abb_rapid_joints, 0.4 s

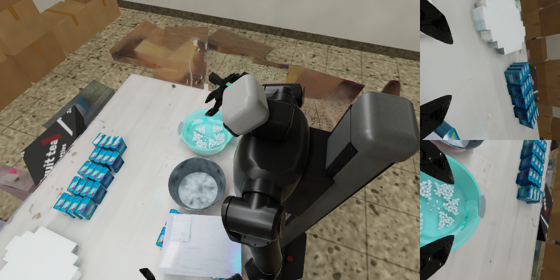R joints 13 -16 -27 -139 34 71 79, 369 -391 247, 62 22 -75, 32 -95 -1, 92. L joints 16 9 43 -110 -14 27 -67, 368 459 159, 75 -28 -60, -37 -93 -2, 92. Camera 51 429 1182, 19 -55 -81, -94 -33 0
T_ROB_R: MoveAbsJ [13.0,-16.5,-26.6,-138.5,34.5,70.9,79.1], vmax, fine, tool0;
T_ROB_R: g_MoveTo 92.4;
T_ROB_L: MoveAbsJ [16.2,9.5,43.1,-109.9,-13.8,27.1,-67.4], vmax, fine, tool0;
T_ROB_L: g_MoveTo 92.4;

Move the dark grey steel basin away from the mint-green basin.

T_ROB_R: MoveAbsJ [10.6,-21.2,-40.4,-137.7,28.3,68.3,88.4], vmax, fine, tool0;
